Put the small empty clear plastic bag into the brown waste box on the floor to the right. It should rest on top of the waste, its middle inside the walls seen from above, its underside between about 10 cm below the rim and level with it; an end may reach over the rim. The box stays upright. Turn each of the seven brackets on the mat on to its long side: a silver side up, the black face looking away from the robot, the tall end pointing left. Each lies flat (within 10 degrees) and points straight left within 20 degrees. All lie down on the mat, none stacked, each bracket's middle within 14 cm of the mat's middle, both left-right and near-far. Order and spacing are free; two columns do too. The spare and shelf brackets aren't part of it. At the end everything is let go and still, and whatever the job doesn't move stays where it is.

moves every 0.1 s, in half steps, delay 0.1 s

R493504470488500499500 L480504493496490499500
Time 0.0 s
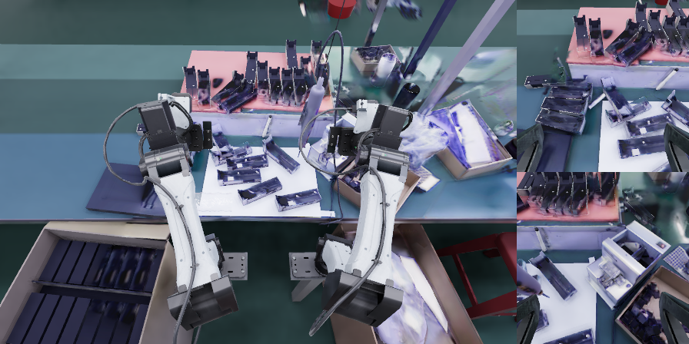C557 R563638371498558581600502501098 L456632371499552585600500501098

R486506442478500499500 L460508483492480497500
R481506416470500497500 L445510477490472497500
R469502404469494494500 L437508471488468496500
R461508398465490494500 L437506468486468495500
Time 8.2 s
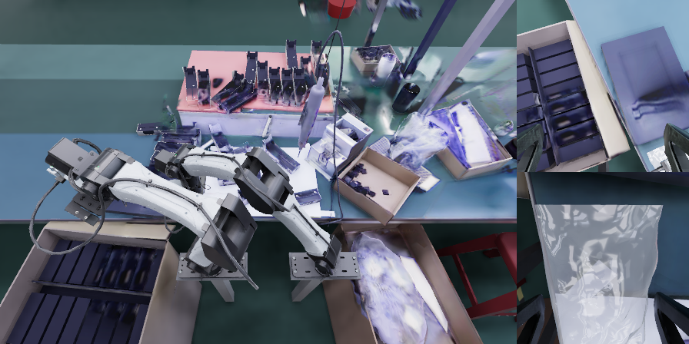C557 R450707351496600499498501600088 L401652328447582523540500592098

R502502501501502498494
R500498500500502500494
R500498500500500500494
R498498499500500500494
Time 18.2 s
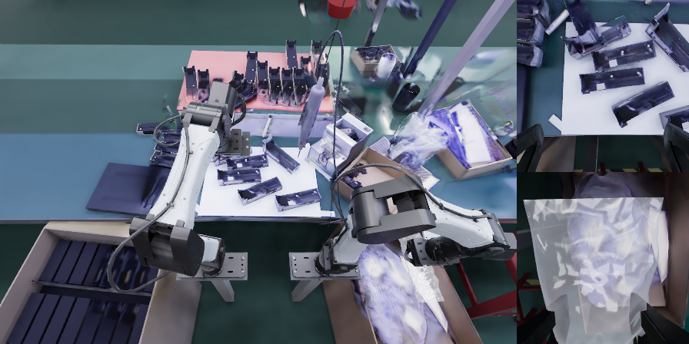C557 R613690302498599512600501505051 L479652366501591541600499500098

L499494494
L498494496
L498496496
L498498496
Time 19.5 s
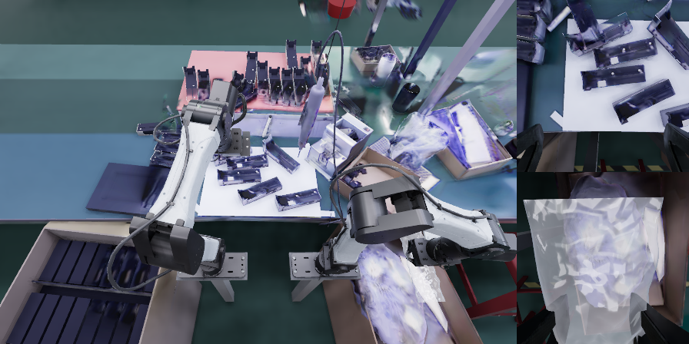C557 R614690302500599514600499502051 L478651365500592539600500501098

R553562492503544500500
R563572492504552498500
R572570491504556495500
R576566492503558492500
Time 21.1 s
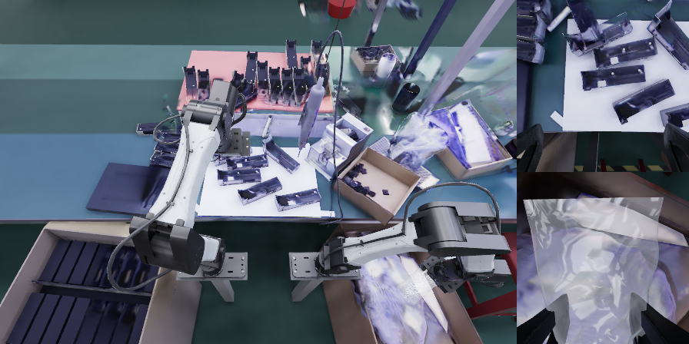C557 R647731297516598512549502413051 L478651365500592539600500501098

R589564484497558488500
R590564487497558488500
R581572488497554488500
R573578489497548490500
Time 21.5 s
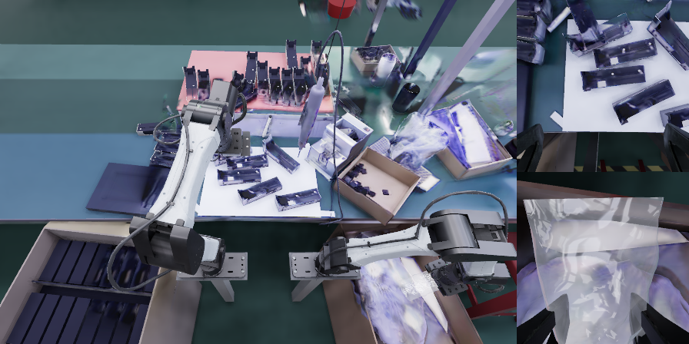C557 R657742296521598508524502403051 L478651365500592539600500501098

R554574491496534492500
R540566493494522491500
R531542496494512491500
R527524498494506491500
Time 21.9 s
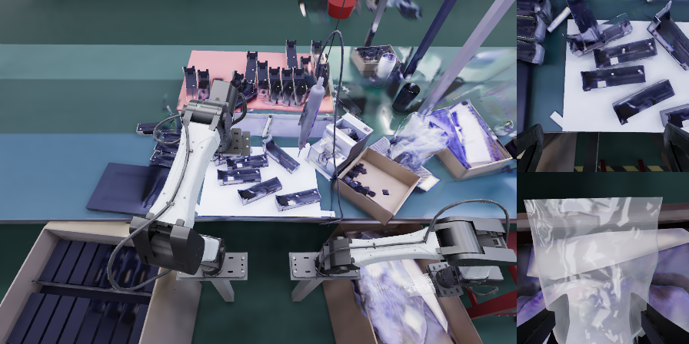C557 R661751295523597505510502401050 L478651365500592539600500501098

R518520499494504495500 L499500504509494502495
R514518498495502496500 L498498509517486500495
R511518498494500498540 L503506500528476503494
R511518498494500498540 L505514486535468504494
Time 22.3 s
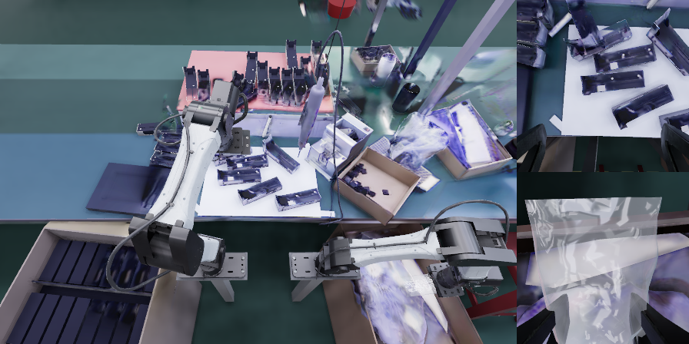C557 R662751295525597504509502400066 L479651367498589545600500504092

R510514500494500498531 L514528468542462504494
R510504500495500496509 L516538462546456505494
R511496498498500496505 L505528476535462504494
R502466497 L499530484533460502494
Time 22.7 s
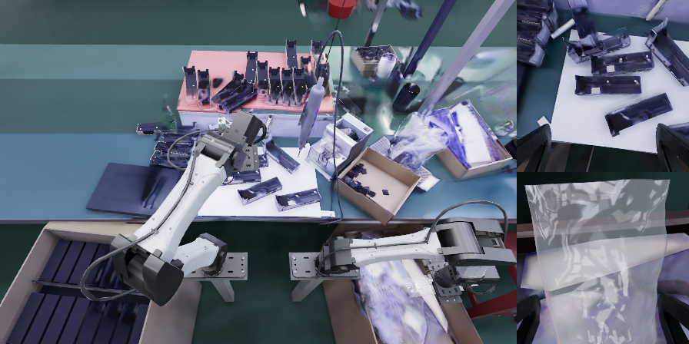C557 R663754295525597503509500400097 L486658358492581559599501512083

R491438496 L495534486536458502494
R481418496 L505548474535464504494
R481394496499500502500 L504552471536464502494
R486384495499500504500 L500550477540460500494
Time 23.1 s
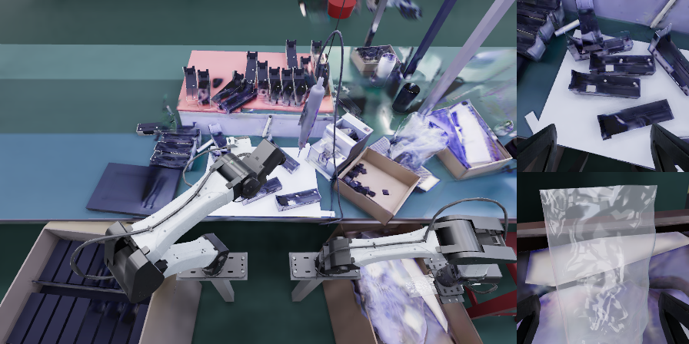C557 R662746295525597502509500400097 L490665355483572567597500524074

R484394495500500507500 L498552479539460502494
R480400497500500513500 L496562482535466506494
R484400498501500516500 L495564484533472510494
R487400498501500516500 L490562483530478510494
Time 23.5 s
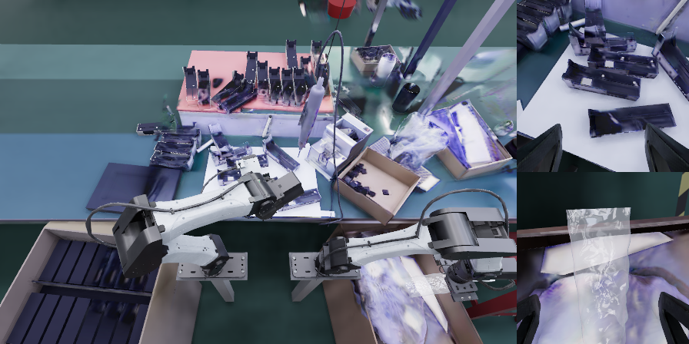C557 R662733295522597502509500400097 L494676351473563573594499535065

R487420498500500513500 L487538490525484506494
R480430500500500513500 L482524497521486506494
R477438500499500514500 L478514499517490508494
R480438500499500512500 L477516498513494512494
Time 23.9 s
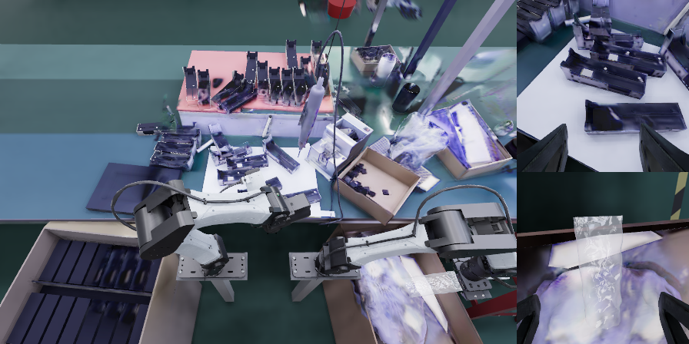C557 R662724294517599502509500400097 L496682350468557576591495541056

R487436500500500507500 L476516495509496514494
R489440502 L475512496508498516494
R490444503499498504500 L475510496506498515494
R490448503 L475510496505498516494
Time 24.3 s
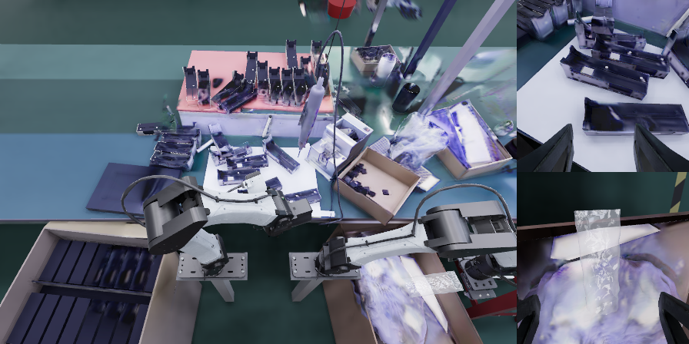C557 R662720294514599501508500400097 L496685350466555577590495543048

R493448502 L476510495505500516494
R493448502500500503500 L476510495505500516494
R493450502 L475506496505500516500
R496454502 L475502496505500516500
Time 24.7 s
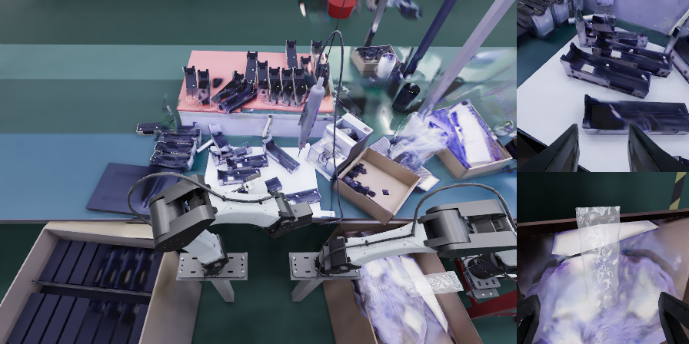C557 R662717294512599501509500400097 L496687349465554577590495544040

R493462502 L474500498505502516500
R490466503 L475498496504502515500
R493466502 L472498497502502517500
R496466502 L474498495502502517500
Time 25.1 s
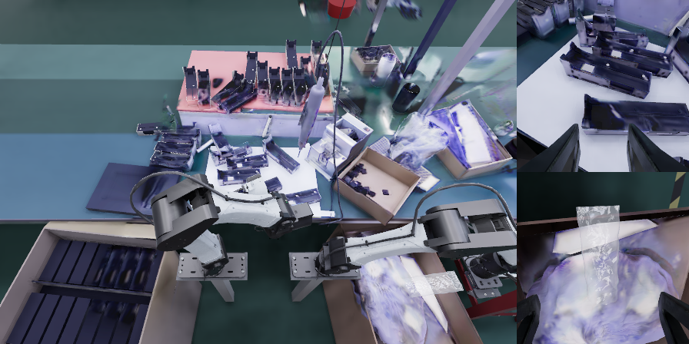C557 R662717294511599501508500400097 L496687349465553577590495544040

R496466502 L475498496502502514500
R499470502 L482496497502500511500
R499480502 L488496499501500508500
R497494500 L496496499
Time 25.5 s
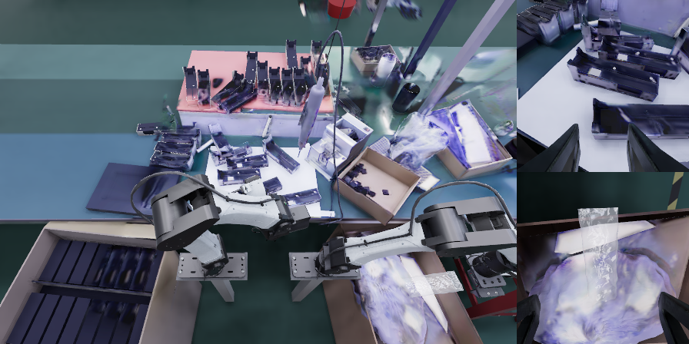C557 R662712294513599501508500400097 L493687349462550578590500543040

R497502500
hold
hold
hold
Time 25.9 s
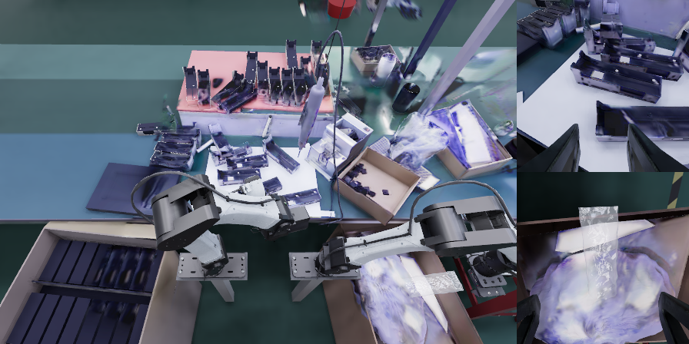C557 R661712294512599501508500400097 L492686349462549578590501543040

hold
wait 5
L512522517500504493500
L522546534504508488500
L520546533503508490500
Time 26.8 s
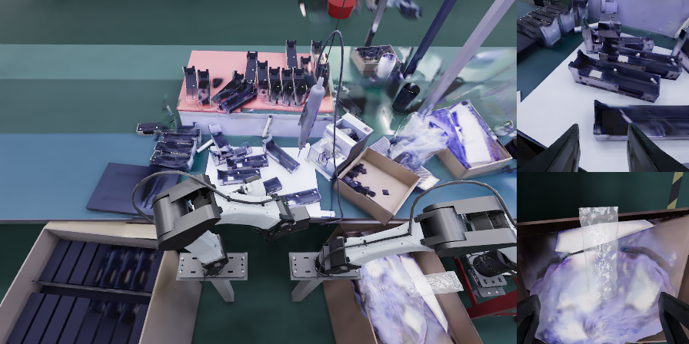C557 R661712294512599501508500400097 L494689350464550579591499542040

L501556528502502494500
L489560524502500497500
L476562515500498503500
L477552508499498504500
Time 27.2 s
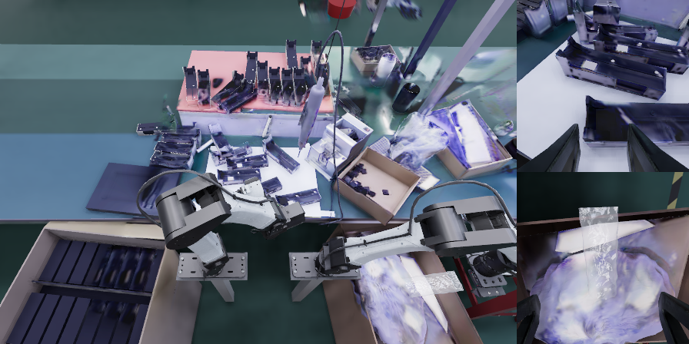C557 R661712294512599501508500400097 L491698353462550578590501543040

L492528507
L495516506503500500500
L495508504502500501467
L493506502502500501467
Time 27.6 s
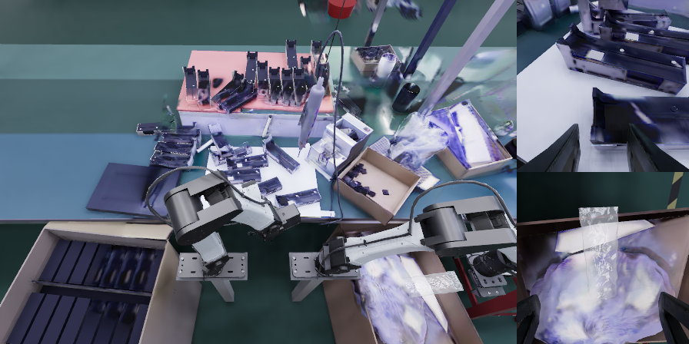C557 R662712294512599501508500400097 L490701354462550578590501543023

L492506501499500502484
L492506501499500502490
L492506501499500502490
L491506498499500502490
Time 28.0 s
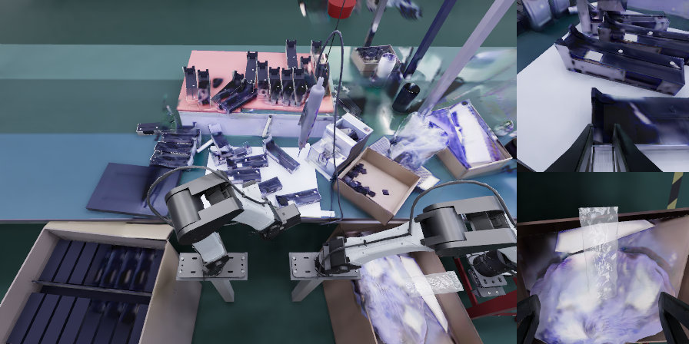C557 R662712294512599501508500400097 L490701354462549578590501543018

L491500496489500502490
L492494491478502503490
L497486490462504497490
L507478490452506491490
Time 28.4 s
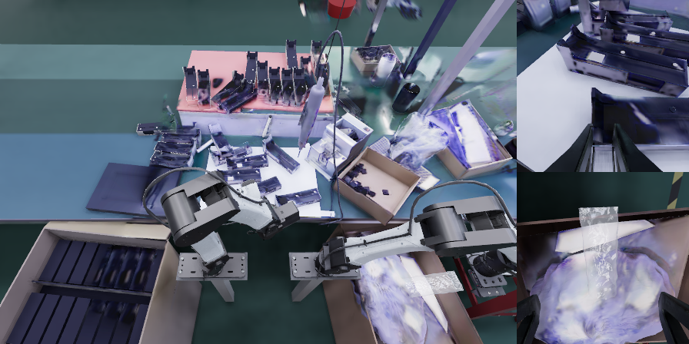C557 R662712294512599501508500400097 L489700354462554575590502543018

L518474496445508484490
L528472499444510478490
L540472507446516475490
L548470513449522472490
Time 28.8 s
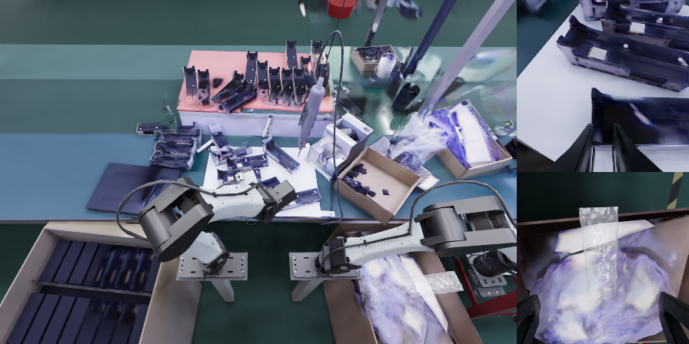C557 R662712294512599501508500400097 L490696355467574559590507542018

L551472518450526470490
L554472521451528469490
L559476521453530470490
L562482521450530473490
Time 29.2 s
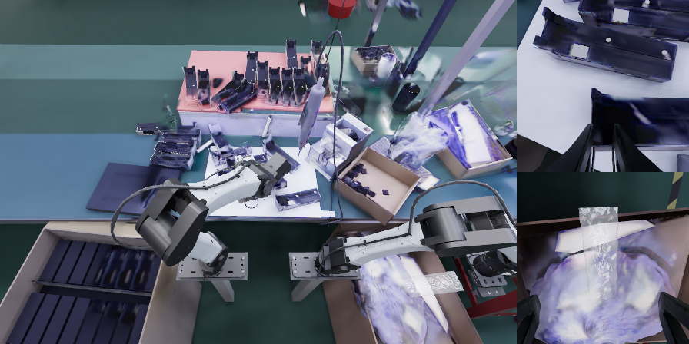C557 R662712294512599501508500400097 L493693359479589540594507534018

L563486522449530475490
L564486525449528475490
L564486525449528475490
L560486523449526475490
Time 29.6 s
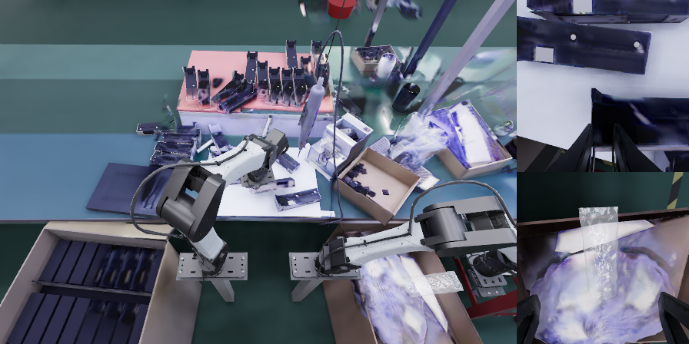C557 R662712294512599501508500400097 L499692365489598518597507522018

L558488519447526478490
L558490516446526479490
L556490512446524482490
L554490505442524484490
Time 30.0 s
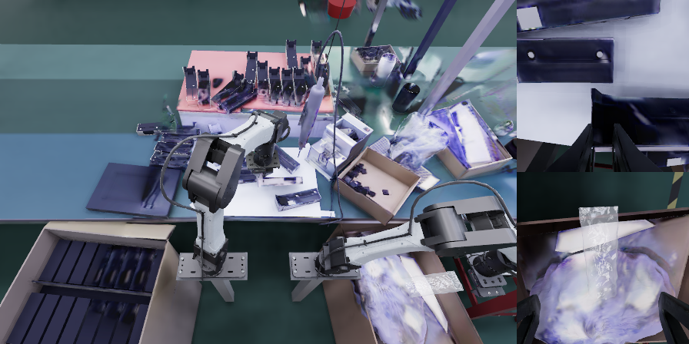C557 R661712294512599501508500400097 L506693372494600494599506509018

L550496507455516487490
L545498506467510488490
L538500503478504489490
L536496505483502490490
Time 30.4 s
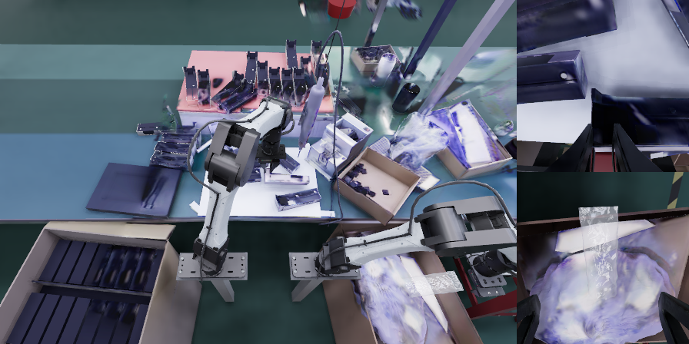C557 R661712294512599501508500400097 L511695376495598479600505500018

L534494505488500489490
L530498503490498490490
L528500496492498491490
L528502496492498491490
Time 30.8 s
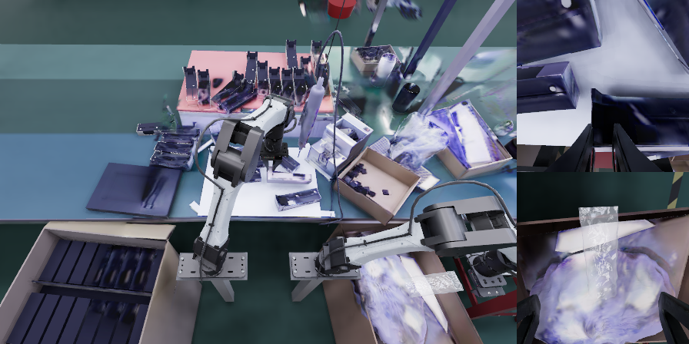C557 R661712294512599501508500400097 L513697379495597477600505499018

L530502497494498491490
L530504500494498491490
L530504503494496491490
L529502502496496489490
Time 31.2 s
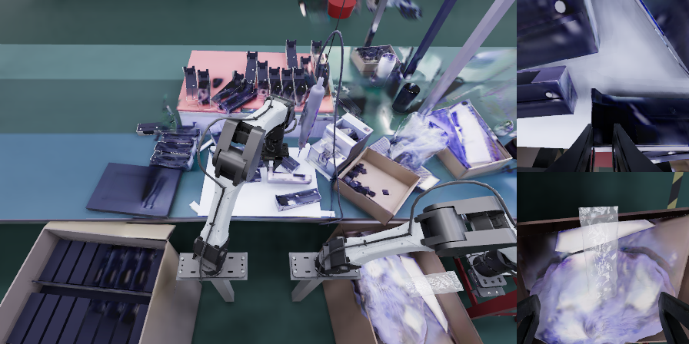C557 R661712294512599501508500400097 L514698379495597476600504499017

L526500499496496492490
L522498497496496492490
L521498496496496492490
L521498496496498492490
L521498496496498492490
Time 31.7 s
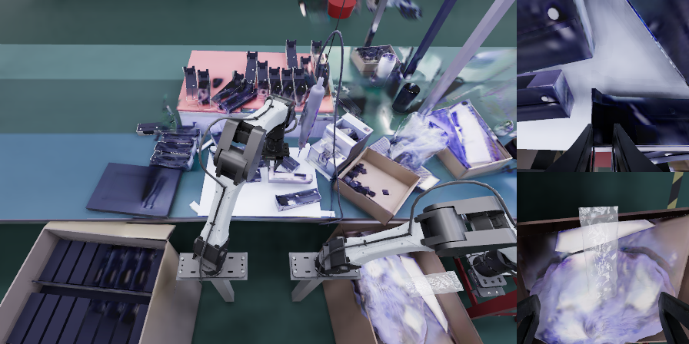C557 R661712294512599501508500400097 L514698380496597475600504499017

L521498496498498493490
L518496496498498493490
L512494497
L506496499
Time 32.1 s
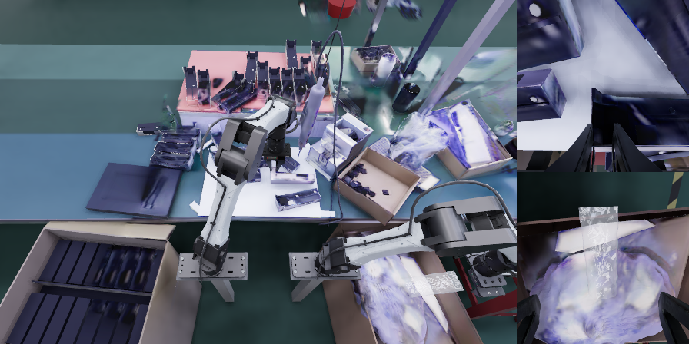C557 R661712294512599501508500400097 L517698379499597474600501499017

hold
hold
hold
hold
L498500499499500502523
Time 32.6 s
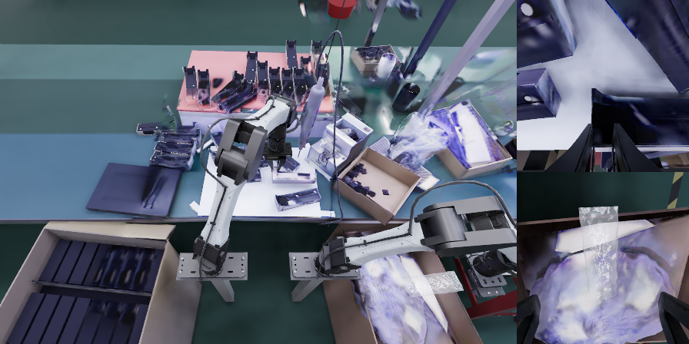C557 R661712294512599501508500400097 L517698379500597474600500500017

L498500499499500502523
L497500500500500503517
L494502501
L497502500
